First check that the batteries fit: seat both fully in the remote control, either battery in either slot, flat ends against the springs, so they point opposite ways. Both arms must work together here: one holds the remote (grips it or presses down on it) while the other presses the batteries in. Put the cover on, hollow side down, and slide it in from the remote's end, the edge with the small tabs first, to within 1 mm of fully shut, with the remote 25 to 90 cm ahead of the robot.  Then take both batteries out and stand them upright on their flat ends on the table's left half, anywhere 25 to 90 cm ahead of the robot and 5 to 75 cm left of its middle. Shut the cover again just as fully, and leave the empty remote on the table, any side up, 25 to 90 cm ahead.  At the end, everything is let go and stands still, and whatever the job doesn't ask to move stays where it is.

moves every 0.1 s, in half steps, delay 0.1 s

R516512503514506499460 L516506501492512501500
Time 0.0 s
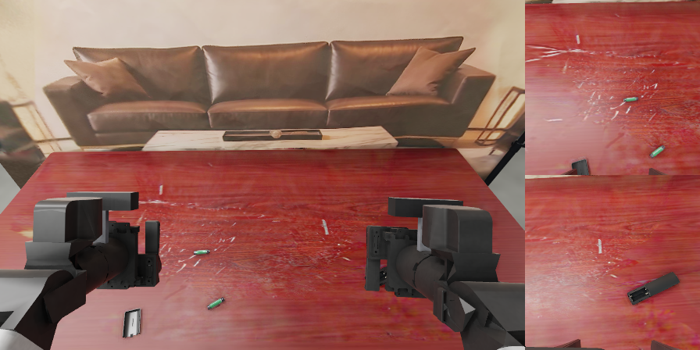C544 R554621312505571570600498495074 L439623315502568573600499498074

R532524504530512498460 L532512500486524503500
R541552509538516497460 L538528503476534504460
R547572516540518497461 L546556498461542505460
R546576532540518497483 L547582488451546508467
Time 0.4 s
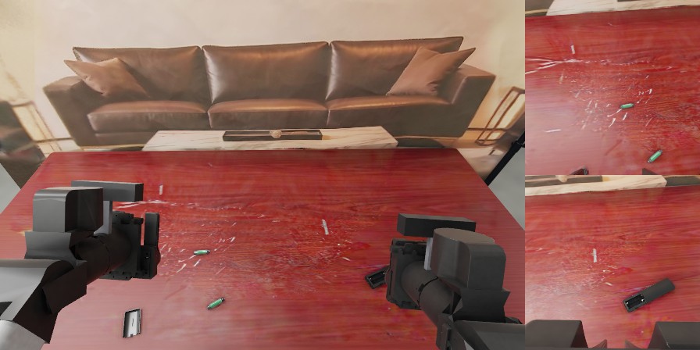C544 R557626311508561579600499491009 L442619318506567574600501491049

R545570538542518495500 L548590480449548510488
R543564537541518495500 L548586476453548510507
R543558537539516493500 L546578478455548511500
R536540531531514494500 L536562479463538509500
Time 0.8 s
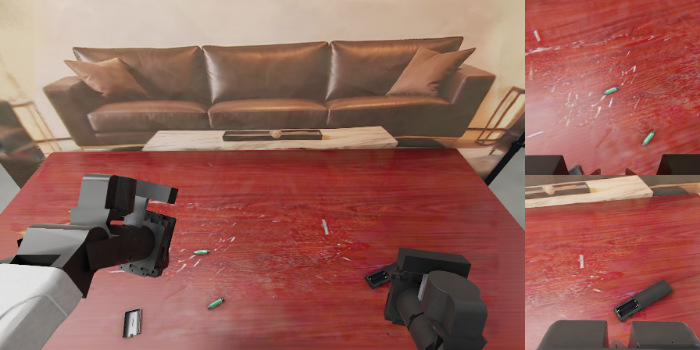C544 R562641314514548586599499485000 L448628320516579559596503471025

R536542527527514494500 L536564479463538511500
R536548521527516494500 L538568479461540513500
R537558515526516496500 L540576481458544519500
R537564509524516496500 L538582481456546523500
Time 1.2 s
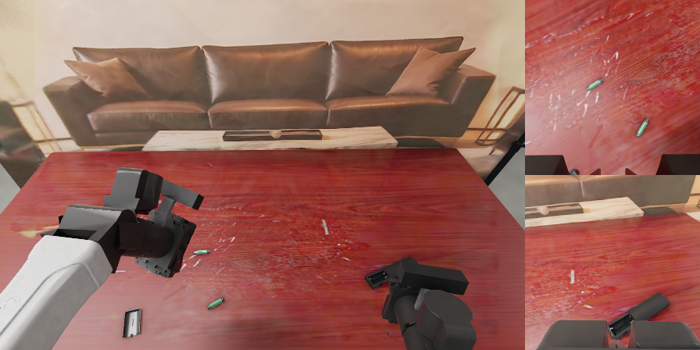C544 R565647318518535592598499480000 L453634322520586547589505454025

R536552507526516496500 L536584477456546527500
R533536509529514494500 L532580476458546527500
R529530508527510494500 L528578478461544531500
R527530508523508494500 L524576478463544533500
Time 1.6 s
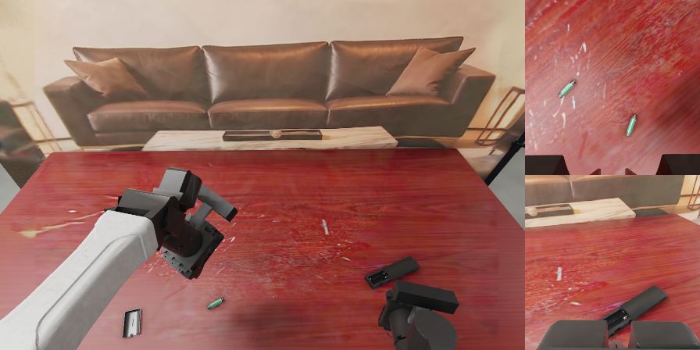C544 R569658320523528593597500476000 L461643324520593530576504435025

R522530500512506495500 L522576480465544535500
R515532491504504498500 L520576479465544537500
R505532486498504500500 L519576487473536532500
R499540482492504501500 L517574493480530527500
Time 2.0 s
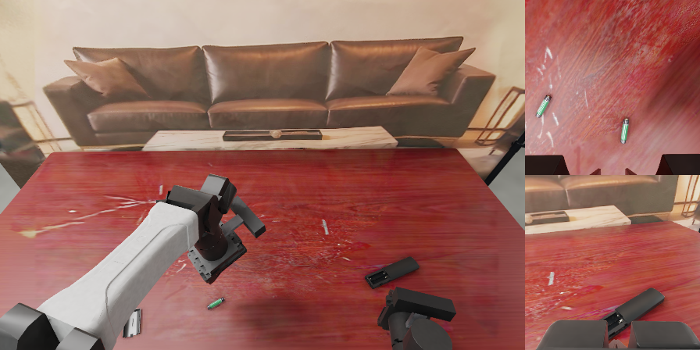C544 R571661322525520595597500474000 L468652326512598516558506419025

R498546478488502501500 L507558492484520521500
R500542478488504501500 L497554488485510517500
R502538476490504501500 L491554483485506513500
R502536476488504501500 L490556477483502513500
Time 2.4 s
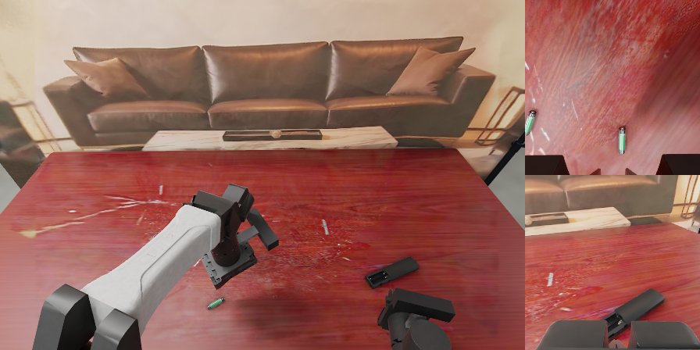C544 R571663322526520595597500474000 L470657326507599512552507415025

R502536476488504501500 L492560475483502511500
R502538476488504501500 L494564475481502511500
R502536476488504501500 L496566474481502509500
R502538476488504501500 L498566476481502507500
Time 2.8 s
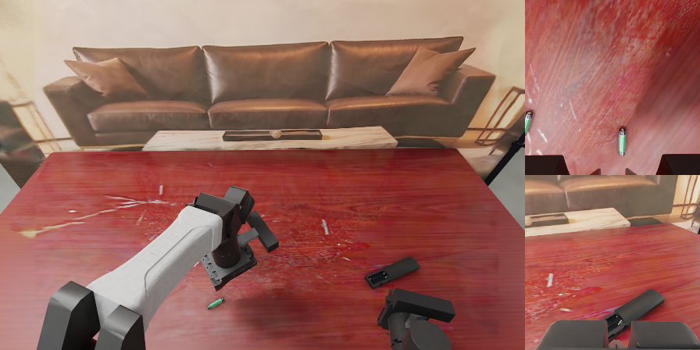C544 R571662322526519595597500474000 L470659326506599511552506415025

R502538476488504501500 L498562474483502507500
R502538476488504501500 L492554477484502505500
R502538476488504503500 L488550479486502505500
R502540476486504503500 L486546479486502505500
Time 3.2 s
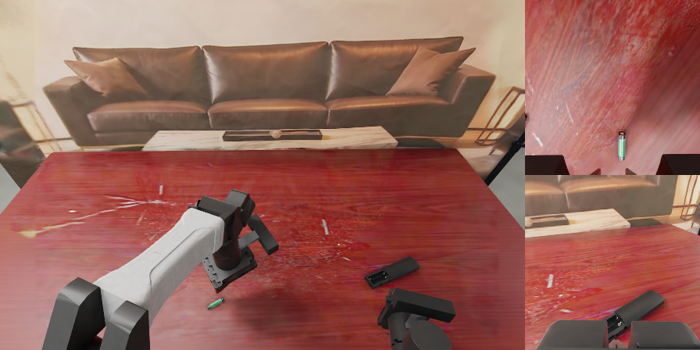C544 R571662322526519595597500474000 L470662326506599510552505415025

R500540476486504503500 L486546479485502507500
R500540476486504503500 L488544477483502507500
R502540476486504503500 L490542477485502507500
R502540476486504503500 L490542477484502505500
R500540476486504503500 L490542477484502505500
R500540476486504503500 L490542477486502505500
R502540476486504503500 L490542477485502507500
R500540476486504503500 L488542477485502507500
R500540476486504503500 L488542477483500507500
R500540476486504503500 L490542477483500507500
R500540476486504503500 L490542477484502505500
R500540476486504503500 L490542477484502505500
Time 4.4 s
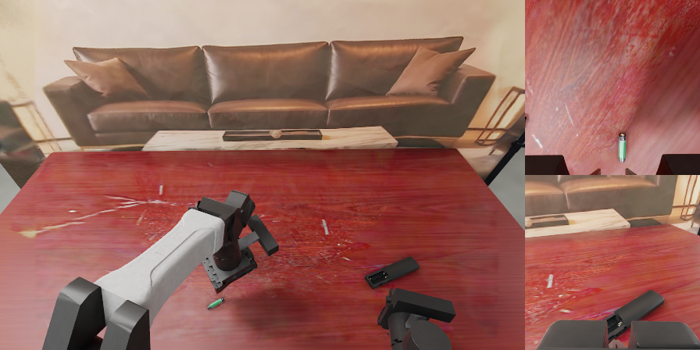C544 R571662322526519595596500473000 L470662326506599510552505415025

R500538478488502501500 L490540477485502507500
R499532484490502501500 L488540477485500507500
R499520490494500502500 L488540477485500507500
R500504496 L490542477484500505500
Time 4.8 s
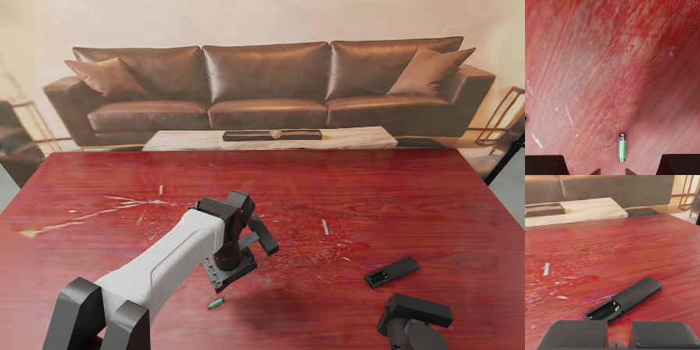C544 R571667320527524593596500472000 L470662326506599510552505415025

L490542477484500505500
R500500500 L500500500500500500500
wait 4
L500500500
hold
hold
hold
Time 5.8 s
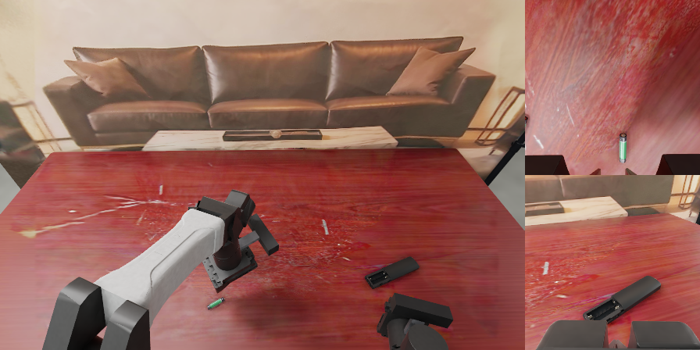C544 R571667320527524593596500472000 L470662326506599511552506415025

hold
hold
hold
R500496502
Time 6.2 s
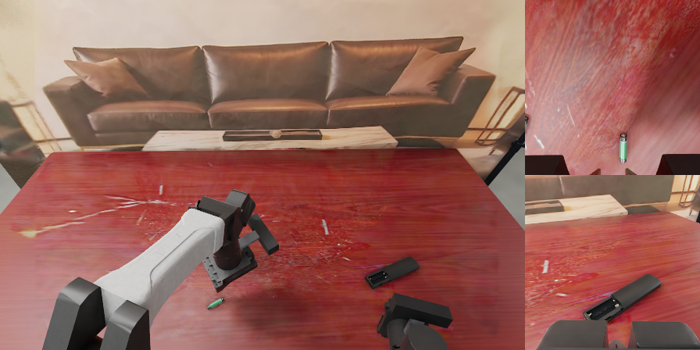C544 R571667319527525593596500472000 L470662326506599511552506415025

R500496502
R500496502 L498502498
R500496502 L498502498
R500496502 L498504496
R500496502 L498504496
R500496502 L498504496
R500496502 L498504496
R500496502 L498504496
L498504494
R500500500 L498504496
L498506494
L498504496
L498504494
L498506494
L498506496
L498506494
L498506494
L498506494
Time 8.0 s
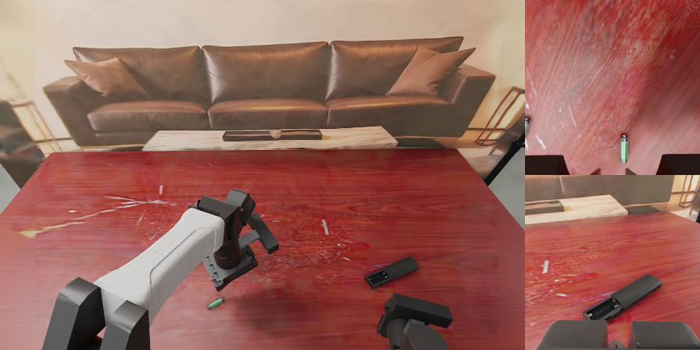C544 R571667319527525593596500472000 L470661327507599511552506415025

L498504494
R500504498 L498504494
R500506498 L498504496
R500504498 L498504496
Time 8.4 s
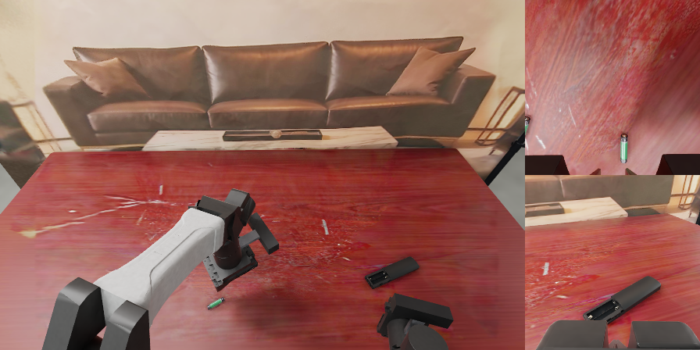C544 R571667319527524593596500472000 L470661327507599511552506415025

L498504496
L498504496
L498504496
R504506524496500500500 L498508494
R510508549 L497510492
R512512557494500502500 L497512490496500502500
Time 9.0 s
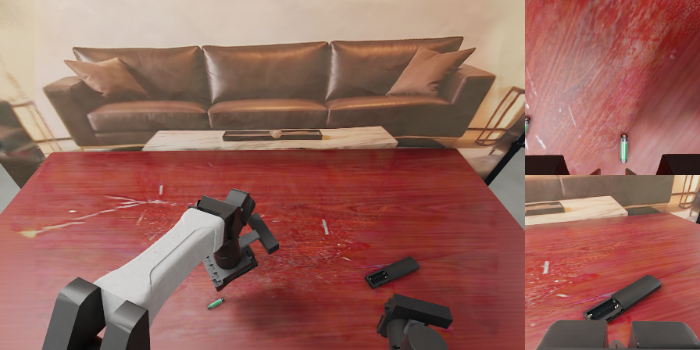C544 R572668321527524593596500472000 L470661327507599511552506415025

R512516553494500502500 L497516488494500502500
R506528525488500501500 L495518486494498502500
R502538506486500503500 L495520486492498503500
R499542490484500503500 L495520486494500504500
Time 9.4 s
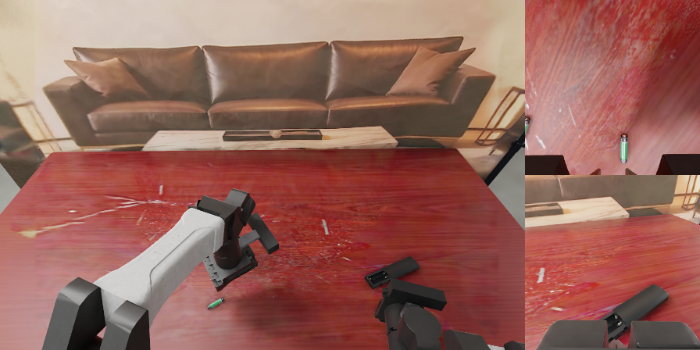C544 R573669327527525593596500472000 L470661327507599511552506415025

R497542484486500503500 L495520486494500504500
R499540484486500503500 L495520486494500504500
R499542484486500503500 L493520485492500503500
R493528511490500501500 L493520485492500503500
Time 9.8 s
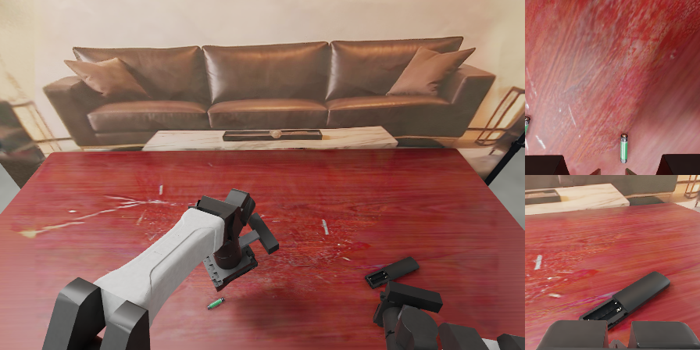C544 R572673326526530592596499473000 L470661327507599511552506415025

R489516537492500501500 L493520485492500503500
R484506555 L495520486492500503500
R479506561 L495520486492500503500
R476512550492504501500 L495520486494500504500
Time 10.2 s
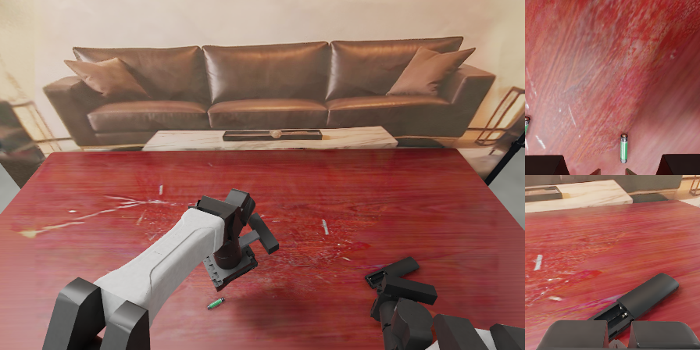C544 R571674331525530592597500474000 L470662327506599511552506415025

R481518543490506501500 L493520485494500504500
R487518543490508499500 L493520485494500504500
R490516545490508499500 L493518487494500502500
R494516548490508499500 L495516490494500502500
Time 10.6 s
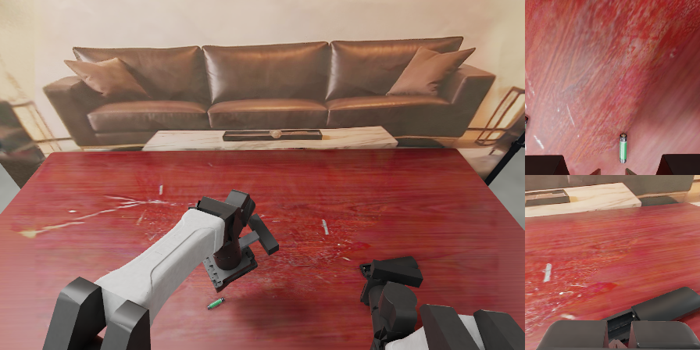C544 R567673339523530593597500475000 L470662326506599511552506415025

R494516548490508499500 L495516490494500502500
R498516548490508499500 L495516490494500502500
R498516546490506499500 L495516490494500504500
R509516545490506499500 L495516490494500504500
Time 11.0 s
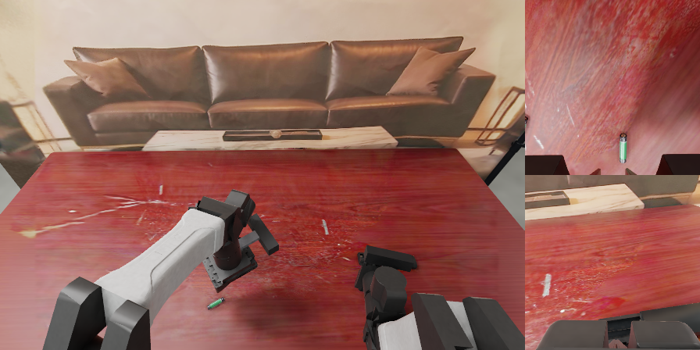C544 R566673347524530592597500475000 L470662326506599510552506415025

R515516545492506499500 L495516490494500504500
R519516546490506499500 L497516490
R516514547490504497500 L497516490
R520514546490504497500 L497514490
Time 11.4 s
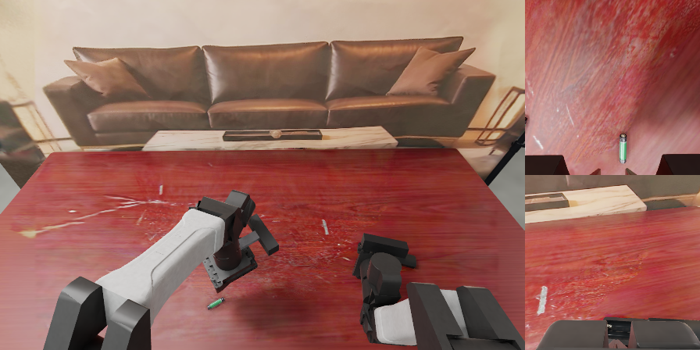C544 R567673355524529592597500475000 L470662326506599510552505415025

R527514544490504499500 L497510490
R533516541490504499500 L497510490
R535516541490504499500 L495510490
R533516541490502499500 L495510492
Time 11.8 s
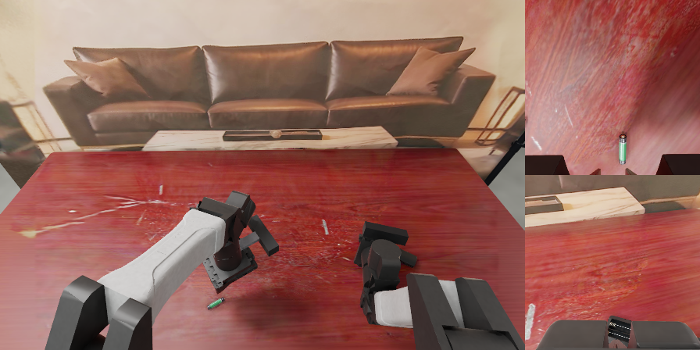C544 R571673362526529592596500473000 L470663326506599510552505414025

R531518539488500499500 L495510490
R533518537488498497500 L497510490
R535516537490498497500 L497510490
R517522519490498497500 L497510490
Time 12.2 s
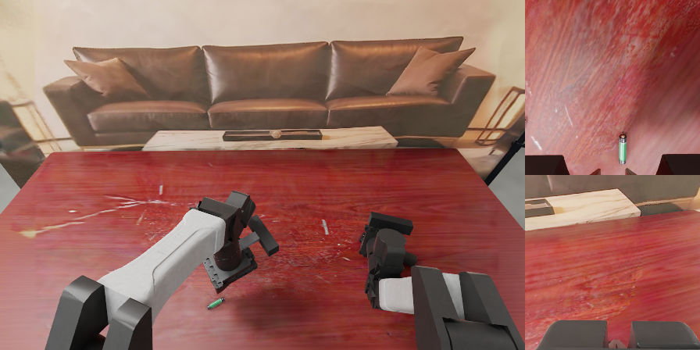C544 R576673369527529592596501471000 L470663326506599510552505414025

R498530502490498497500 L495510490
R484498495494498498500 L495510490
R480464496502498496500 L497510490
R486466497 L497508492
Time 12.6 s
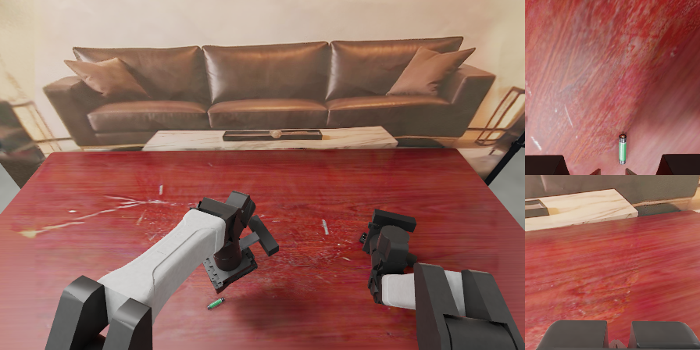C544 R578673370528529591596501471000 L470663326506599510552505414025

R482452497504498496500 L497508492
R478438498508498495500 L495508492
R487428491504496494500 L497510492
R499420486502496494500 L497508492
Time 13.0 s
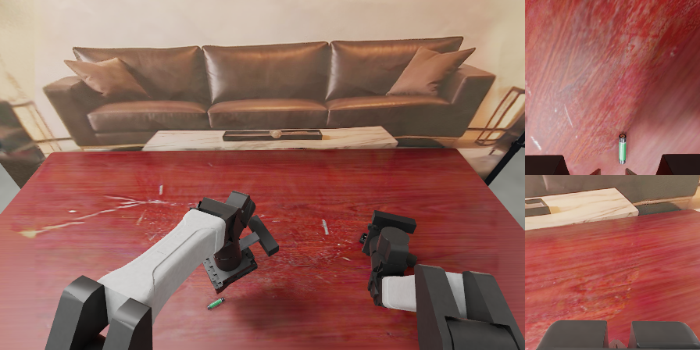C544 R577672369527529592596501472000 L470663326506599509552505414025

R518412479505480490540 L497508492
R528414474509466487540 L497508492
R543440459503454486540 L497508492
R548464450499450486535 L497508492
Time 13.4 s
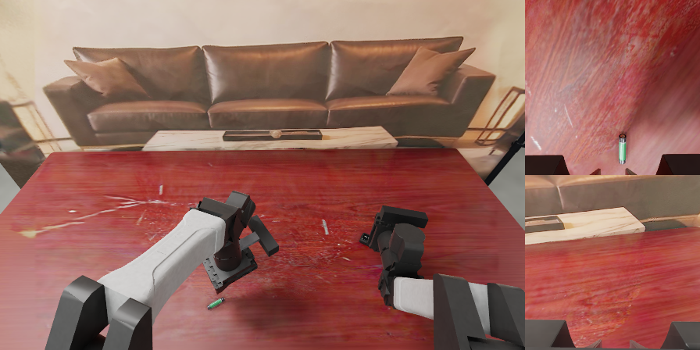C544 R579662366519525595598500480038 L470663326506599509552505414025

R541460457501444484517 L497508492
R531446466507438483509 L497508492
R523464466505434484500 L498506494
R523480462505434488500
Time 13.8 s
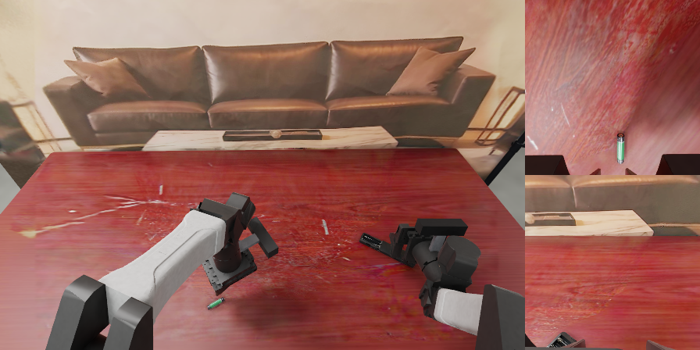C544 R592660358500524597600497501064 L470664325505600508552504414025

R527482462507434489500
R527488460507434489500
R526504456505434490500
R522518452502434494500
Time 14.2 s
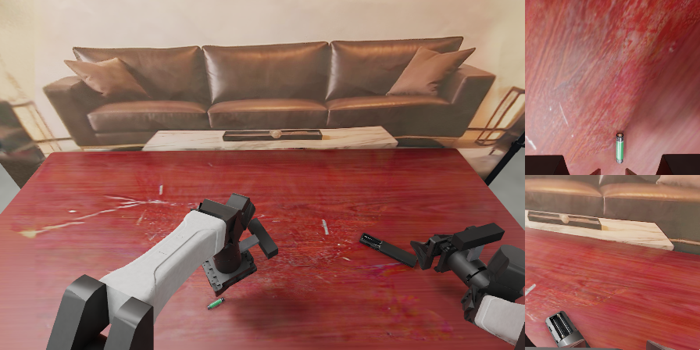C544 R601656352476520595596490527064 L469664325505600507552504414025

R516530455500444498500
R509536459498456502500
R494530471498470504500
R487528485498480502500
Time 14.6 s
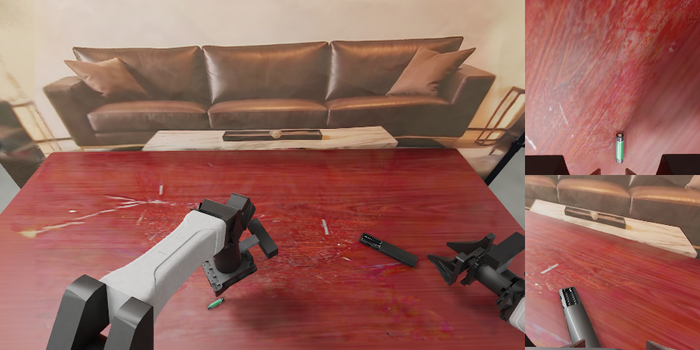C544 R608659346456519588587487547064 L469664325505600507552504414025

R488528497500488500500
R490526501498494500500
R490526503496496502500
R490522503
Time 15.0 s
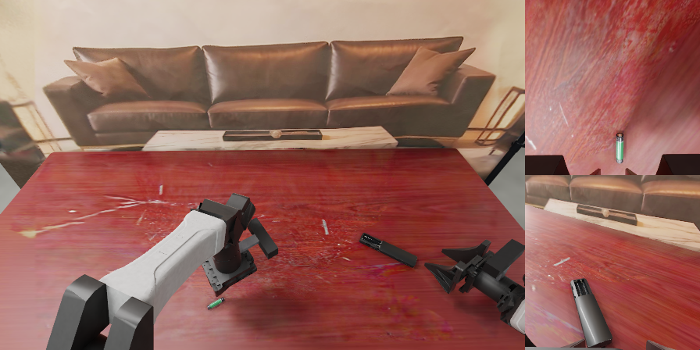C544 R607664344451519585585489552064 L469664325505600507552504414025

R488522501496496504500
R486524501494498504500
R484526499494498504500
R482528499494498504500
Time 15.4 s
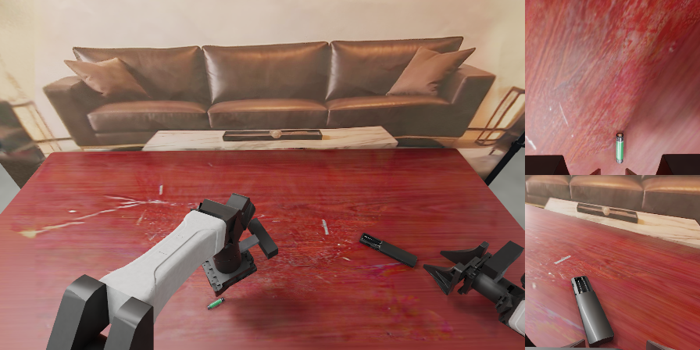C544 R606665344450519585585490552064 L469664325505600507552504414025

R484528499494498504500
R486526499494498504500
R488520501494498504500
R488516501
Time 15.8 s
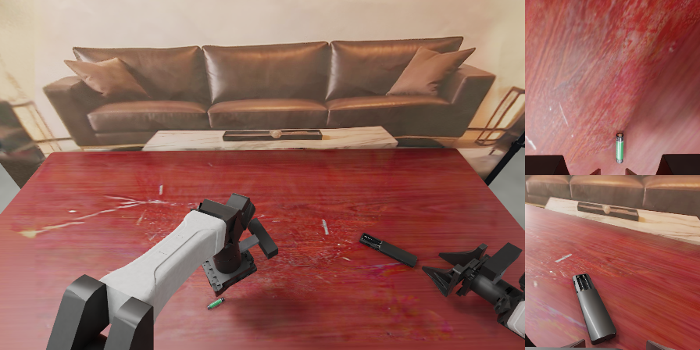C544 R606667343450520584585492552064 L469664325505600507552504414025

R488516501
R488516501
R488516501
R488514503
R488514501
R490510503
R494506502
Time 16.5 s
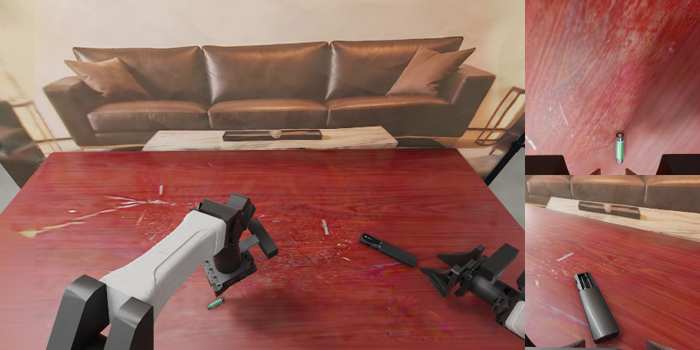C544 R605668343450520584585493553064 L469664325505600507552504414025

R496504502
R496504502
R496504502
R496504502
R496504504
R496504504
R498504504
R498504502
R498504502
hold
R498502502
hold
R498502502
hold
R498502502
hold
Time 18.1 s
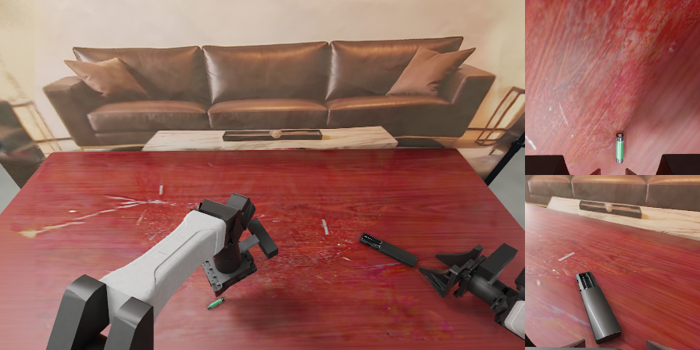C544 R604668343449521584585494553064 L469664325505600507552504414025

hold
hold
hold
R504500502
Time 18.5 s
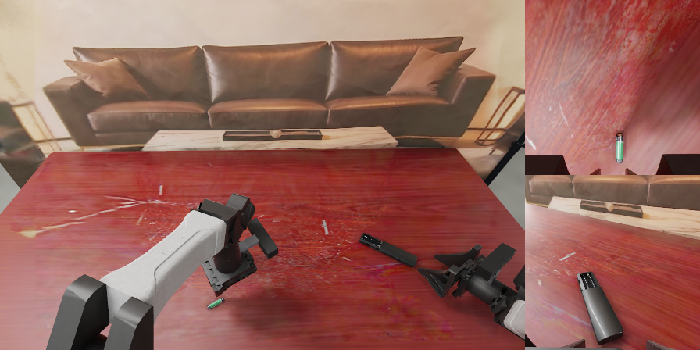C544 R604668343449521583584494553064 L469664325505600507552504414025

R504500502
R504480506502494498500 L500504500
R503460508502486498500 L498508498
R503456510502482498500 L498512498498500500500
R497460508502476500500 L500512500
R486480497498476504500 L502510502500498500500
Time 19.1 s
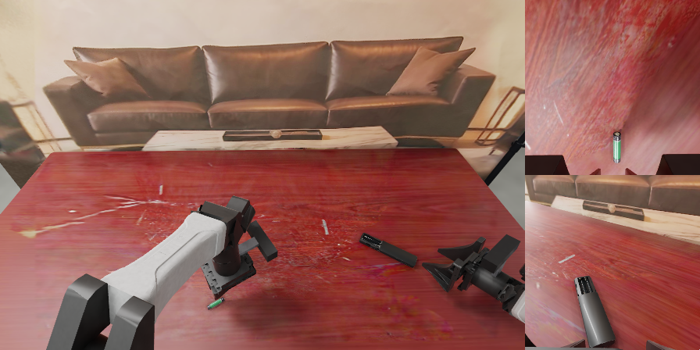C544 R606664345446522581582491557064 L469665324504600506552503414025

R481500488493476508500 L502514500
R475506482491478511500 L502516500
R475502484493478510500 L502518500498498500500
R477500484493480508500 L502518502
